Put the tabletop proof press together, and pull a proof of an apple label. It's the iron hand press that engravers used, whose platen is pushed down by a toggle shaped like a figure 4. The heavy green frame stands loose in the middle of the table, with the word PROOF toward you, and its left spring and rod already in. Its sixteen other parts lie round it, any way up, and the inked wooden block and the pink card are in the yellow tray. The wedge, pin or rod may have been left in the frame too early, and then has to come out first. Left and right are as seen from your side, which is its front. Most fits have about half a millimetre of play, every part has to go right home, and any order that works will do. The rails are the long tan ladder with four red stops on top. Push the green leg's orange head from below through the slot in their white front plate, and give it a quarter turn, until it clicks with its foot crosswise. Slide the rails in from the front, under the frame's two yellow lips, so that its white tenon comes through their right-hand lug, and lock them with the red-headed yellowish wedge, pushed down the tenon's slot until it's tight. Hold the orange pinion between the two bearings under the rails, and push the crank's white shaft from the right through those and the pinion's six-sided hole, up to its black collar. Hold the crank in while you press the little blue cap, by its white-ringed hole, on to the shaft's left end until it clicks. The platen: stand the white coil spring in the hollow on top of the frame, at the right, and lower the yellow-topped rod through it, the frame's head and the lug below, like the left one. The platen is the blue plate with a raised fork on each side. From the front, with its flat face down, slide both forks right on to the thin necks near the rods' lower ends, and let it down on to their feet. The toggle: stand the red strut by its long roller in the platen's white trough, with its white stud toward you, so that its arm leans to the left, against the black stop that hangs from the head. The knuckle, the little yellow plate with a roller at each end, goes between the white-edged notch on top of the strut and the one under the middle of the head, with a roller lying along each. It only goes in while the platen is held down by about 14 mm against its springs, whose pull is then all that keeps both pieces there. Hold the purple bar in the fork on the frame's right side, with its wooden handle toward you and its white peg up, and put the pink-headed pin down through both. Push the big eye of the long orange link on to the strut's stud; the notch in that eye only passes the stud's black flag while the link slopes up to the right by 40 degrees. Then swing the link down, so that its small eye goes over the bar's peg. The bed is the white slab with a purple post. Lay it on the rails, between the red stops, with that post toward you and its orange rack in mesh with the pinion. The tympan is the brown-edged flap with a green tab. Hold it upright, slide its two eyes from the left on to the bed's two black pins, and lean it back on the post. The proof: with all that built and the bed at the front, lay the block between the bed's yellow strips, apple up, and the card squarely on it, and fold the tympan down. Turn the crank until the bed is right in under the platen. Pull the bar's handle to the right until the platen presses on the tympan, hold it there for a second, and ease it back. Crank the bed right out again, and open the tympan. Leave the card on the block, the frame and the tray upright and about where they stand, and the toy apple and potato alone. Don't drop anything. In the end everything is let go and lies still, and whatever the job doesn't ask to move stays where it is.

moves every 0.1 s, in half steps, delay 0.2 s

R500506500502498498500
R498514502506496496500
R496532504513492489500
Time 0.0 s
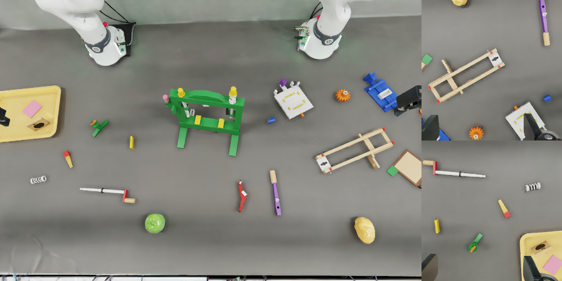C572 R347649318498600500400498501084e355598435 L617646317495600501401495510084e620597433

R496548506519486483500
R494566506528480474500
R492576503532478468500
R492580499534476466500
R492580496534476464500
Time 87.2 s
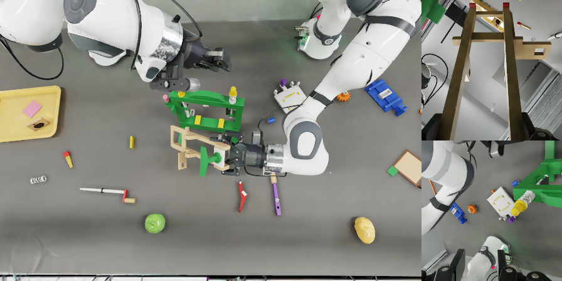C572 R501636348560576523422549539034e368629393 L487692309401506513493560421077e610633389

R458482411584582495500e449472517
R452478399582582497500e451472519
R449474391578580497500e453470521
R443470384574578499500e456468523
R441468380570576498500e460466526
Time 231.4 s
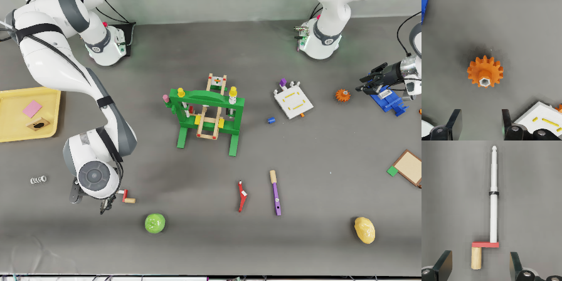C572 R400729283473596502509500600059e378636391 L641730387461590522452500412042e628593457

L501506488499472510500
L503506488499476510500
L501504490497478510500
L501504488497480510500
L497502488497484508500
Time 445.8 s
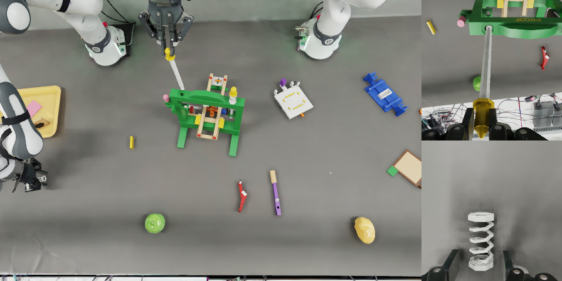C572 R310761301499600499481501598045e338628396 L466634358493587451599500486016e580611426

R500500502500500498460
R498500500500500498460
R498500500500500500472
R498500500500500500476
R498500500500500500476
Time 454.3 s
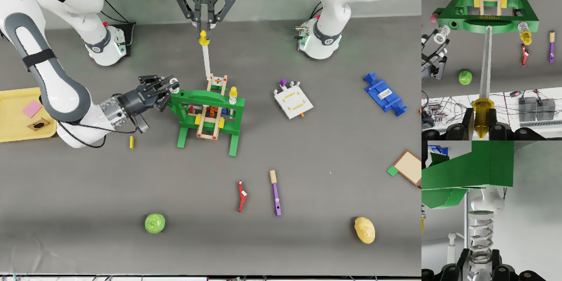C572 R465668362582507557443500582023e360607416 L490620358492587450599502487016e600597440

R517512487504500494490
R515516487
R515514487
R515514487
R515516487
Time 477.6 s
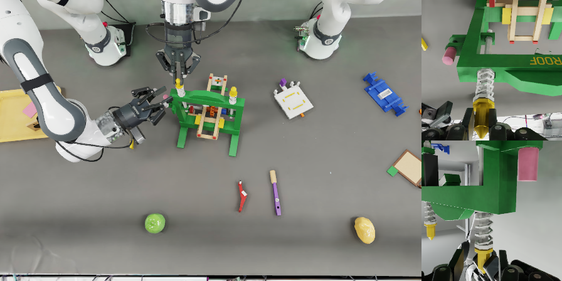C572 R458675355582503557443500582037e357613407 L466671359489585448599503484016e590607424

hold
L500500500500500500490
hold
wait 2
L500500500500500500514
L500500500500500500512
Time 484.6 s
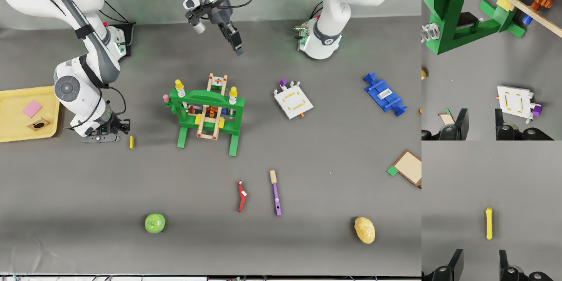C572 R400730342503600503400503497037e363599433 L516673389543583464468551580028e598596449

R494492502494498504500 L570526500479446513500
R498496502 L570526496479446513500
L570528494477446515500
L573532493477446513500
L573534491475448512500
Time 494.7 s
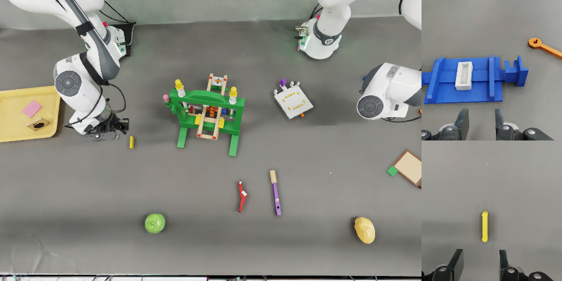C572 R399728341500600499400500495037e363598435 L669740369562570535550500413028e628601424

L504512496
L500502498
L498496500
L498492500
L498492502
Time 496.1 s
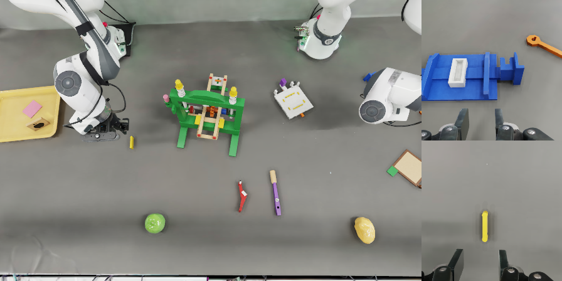C572 R399729341500600499400500495037e363598435 L670743368561570536551500414028e630603421

hold
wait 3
L508506504
L514510507
L533526516498502500500
L551540525
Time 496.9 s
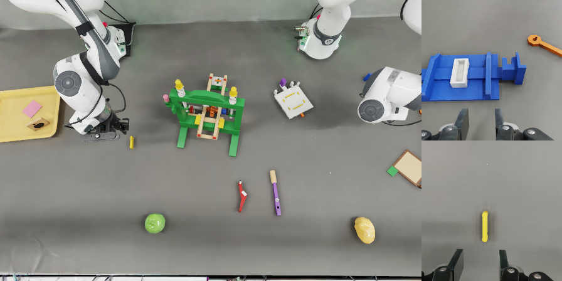C572 R399729341500600499400500495037e363598435 L670743368561570536551500414028e630602421

L562552532
L562558536500498500500
L554558529
L535548516
L527544510
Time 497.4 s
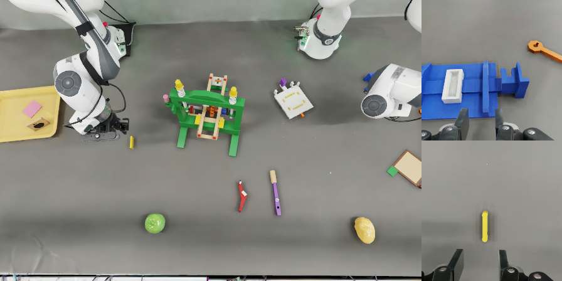C572 R399729341500600499400500495037e363598435 L678748373563570534548499412028e632603421

L526538506
L526536506e508518474
L526534506e506516474
L526532506
L520530505
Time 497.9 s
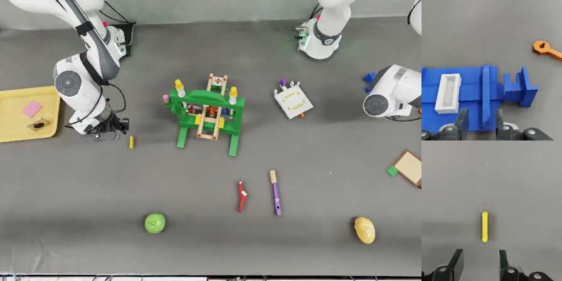C572 R399729341500600499400500495037e363598435 L683752376563570534548499412028e635605418

L516530503
L514528503
L514528501
L514524501
L512522499
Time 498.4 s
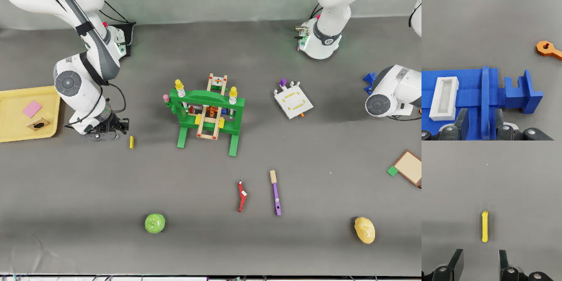C572 R399729341500600499400500495037e363598435 L685755377562570534548500413028e635606417

L512520499
L510518497e495512482
L510518497e495512482
L508516497
L506516498
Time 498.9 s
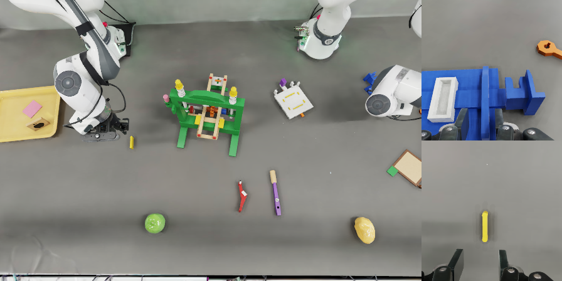C572 R399729341500600499400500495037e363598435 L686756378562570534548499413028e635606416

L504516498
L506512496
L506508494
L504502494
L500498496
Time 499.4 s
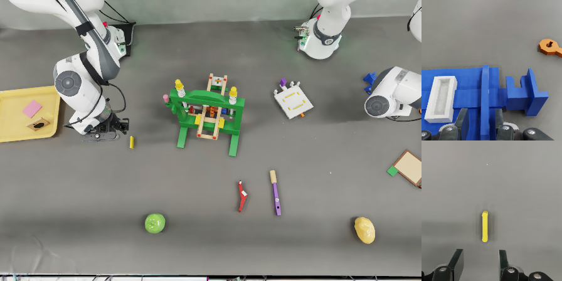C572 R399729341500600499400500495037e363598435 L686758378563570535549499413028e635607414

L498496498
L498496502
L498496502
L498496504
L498496504
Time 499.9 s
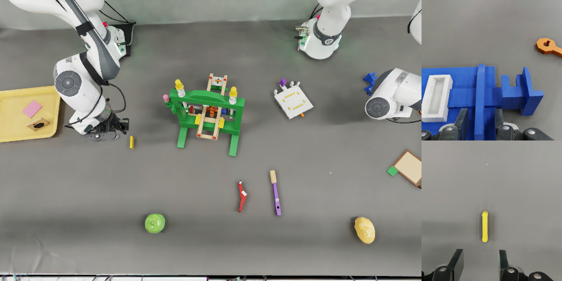C572 R399729341500600499400500495037e363598435 L687758377563570535549499413028e635608413

L498496504
L498496504
L498496504
L498496504
L498496504
L498496504
L498496504
L498496504
L498496504
L498496504
L500498502498500500472
L500500502498500500472
L500500500500500500473
L500502498500502500488
L500502498500502500491
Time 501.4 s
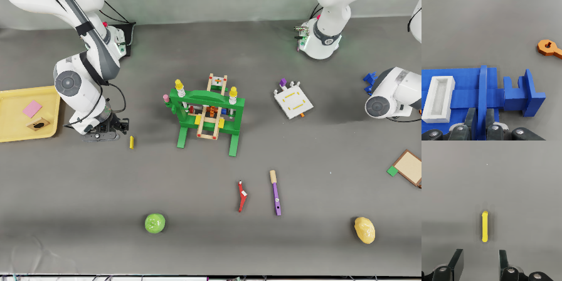C572 R399729341500600499400500495037e363598435 L687758378563570535549499413010e635607414

L500502498500502500491
L500502498500502500491
hold
hold
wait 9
R492492501 L502494498
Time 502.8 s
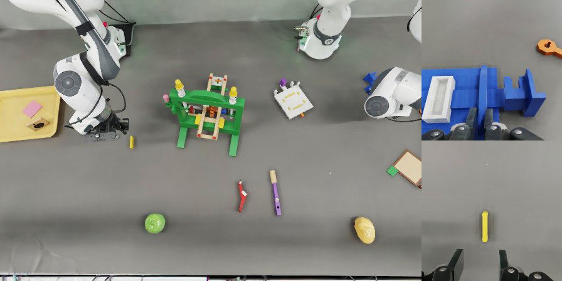C572 R399729341500600499400500495037e363598435 L687758378563570534549499413009e635607414

R484484501 L502486498
R462462502502502500523 L498466498
R444442504502502500523 L496448500
R431428510502502500521 L482436503500506500491
R427420511502500498508 L468432506502510502491
R429420514 L453432509504512502491
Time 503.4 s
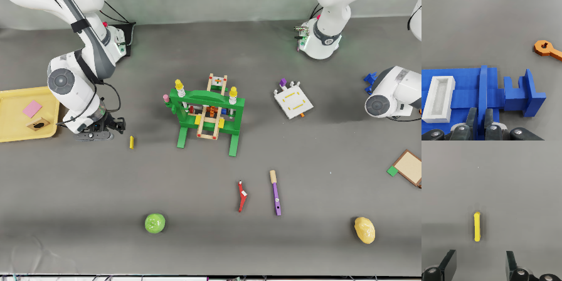C572 R394724340499600498400499497056e362597439 L686756376563570533548498412009e634606416

R433424516504500496500 L435440512504518502491
R435426516 L419448515504522502491
R437428514504500494500 L409456516506524502491
R459448509504500494500 L433466516506518500491
R461448508504500494500 L435468514504518500491
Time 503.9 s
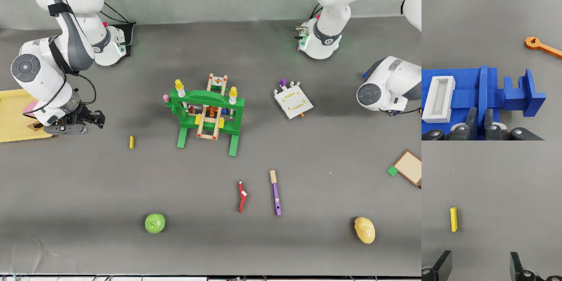C572 R379710341498600498400498499060e361595450 L676749376566571524538497407009e629601425

R462446506504498494500 L431470512504520500491
R454436503504498494500 L421470511504524502491
R464444500504498492500 L435472508504518500491
R466444498503498492500 L431468508502520500491
R470448498504498492500 L427468507502520500491
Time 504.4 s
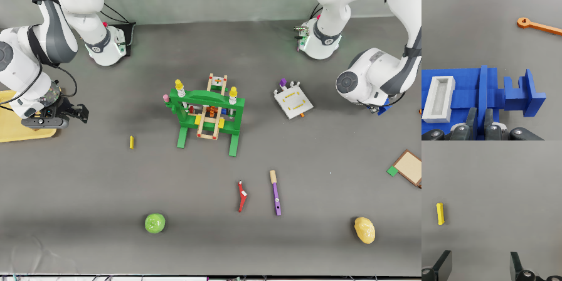C572 R369701343497600498400497501060e361594457 L662747377568572514523498403009e623598431

R468448498504498492500 L415468509502524500491
R476458496504498492500 L433470508502518500491
R484464497504498492500 L429468508502520500491
R490472497504496492500 L427468507502520500491
R494474498504496494500 L417468507502524500491
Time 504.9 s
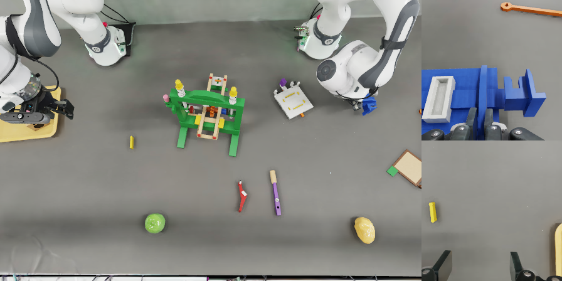C572 R361693343497600498400497502060e360594460 L647745377569572503507497400009e618596437

R496478496502496494500 L434470506504518500491
R500482496502496494500 L432468506504520500491
R502486496504496494500 L428468505504522498491
R502488496504496492500 L418468505504526498491
R504488496504496492500 L434470504504520498491
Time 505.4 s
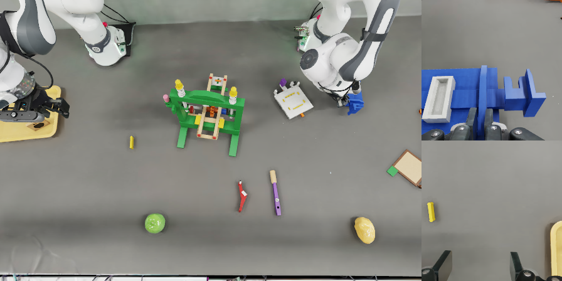C572 R360691343497600498400497502060e360594461 L633743377568573492492497400009e614594442

R504490494502498494500 L432468504502522498491
R504494494 L430468504504522498491
R504500494 L420468505504526498491
R504504496 L436470504502520498491
R504506496 L430468504502522498491
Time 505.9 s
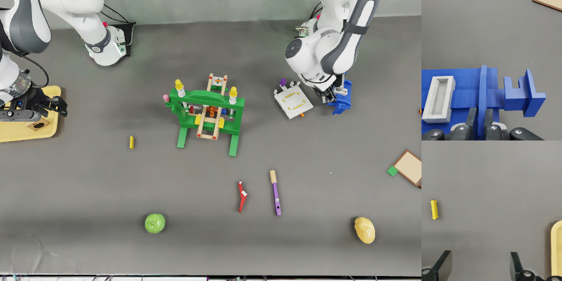C572 R359689343499600499400499501060e360594461 L618742377566573481476497403009e611594447

R502506496 L426468501502522498491
R502504496 L416468503504526498491
R502502496 L430470500502520498491
L424470497502522498491
L418470495502522498491
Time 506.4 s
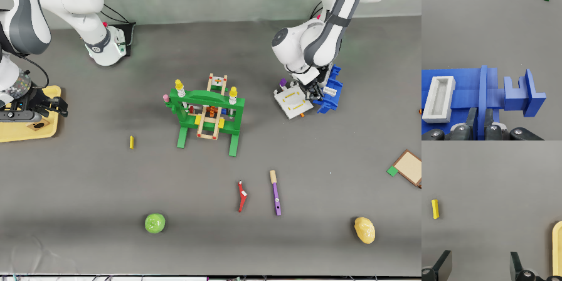C572 R360689343500600500400500501060e360594460 L604740378561573471460497408009e609594451

L408468494504526498491
L424470495504520498491
L420472497504520496491
L418472497504522496491
L406472498504524496491
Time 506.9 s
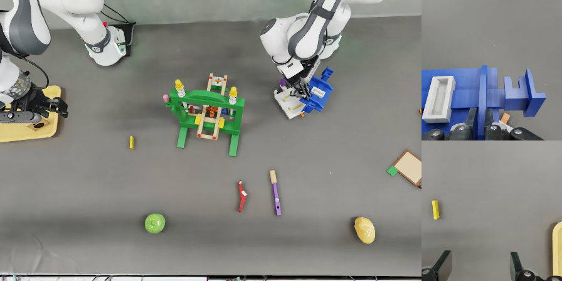C572 R360689342500600500400500501060e360594460 L589738378555573461446496416009e607594453

L424476499504518496491
L420478499504520496491
L416480499504522494491
L404480496504526494491
L420484495502520494491
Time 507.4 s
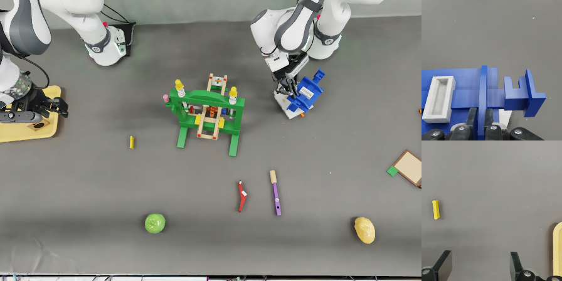C572 R360689342500600500400500500060e360594460 L575735379548574452434495425009e606594454

L416484493503522492491
L412484490503524492491
L403482488503528492491
L421484487501522492491
L417482489501522492491
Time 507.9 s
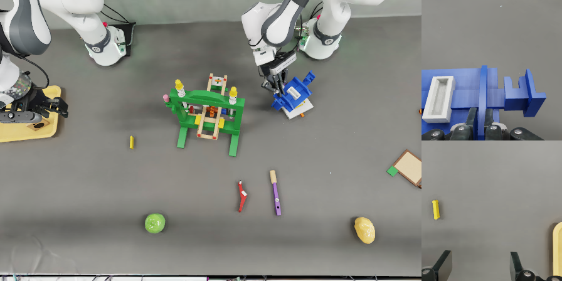C572 R360689342500600500400500500060e360594460 L560733380540574446423495437009e604594453

L413482488501524490491
L403480488499528490491
L419482489499520492491
L417482489499522492491
L411482488499524492491
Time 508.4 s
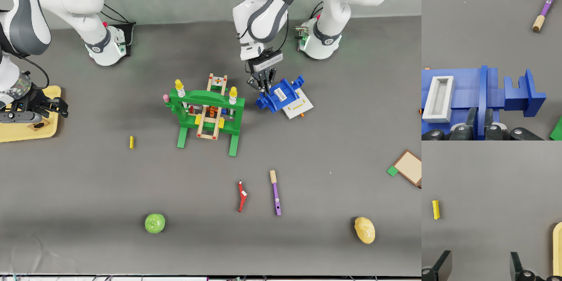C572 R360689342500600500400500500060e360594460 L545732380530574439413495450009e602595450

L401480488499528492491
L419482489499520492491
L415482489499520492491
L409480486499522492491
L399480486499526492491
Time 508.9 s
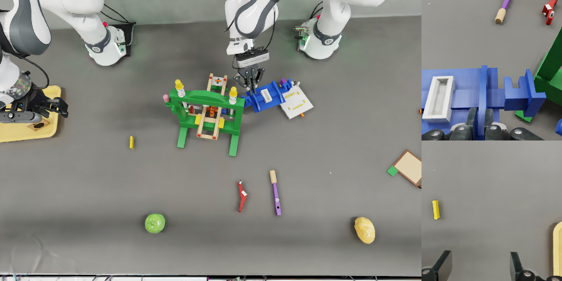C572 R360689342500600500400500501060e360594460 L531730381520573435406495465009e599597446

L417482487499520492491
L415482487498520494491
L409482486496522494491
L397480487496526494491
L415482487496520494491
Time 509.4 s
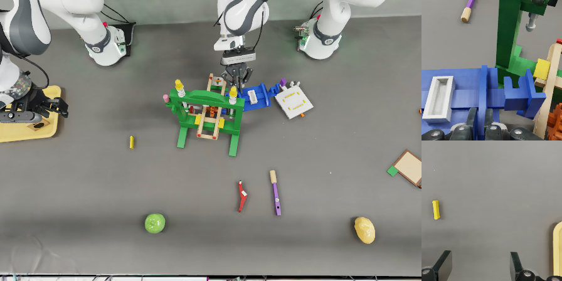C572 R360689342500600500400500501060e360594460 L516729381511573432402496480009e595598441

L411482488498520494491e468520470
L407482486496522494491e466522470
L395478483496526494491
L413482482496522496491
L411484480498522496491
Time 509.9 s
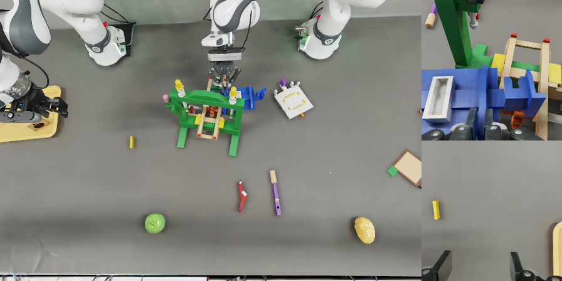C572 R360689342500600499400500501060e360594460 L502727382500572430400497496009e591601437

L415488477498520496491
L415488475498520496491
L427488475500516496491
L436490472500512498491
L444490468500510498491
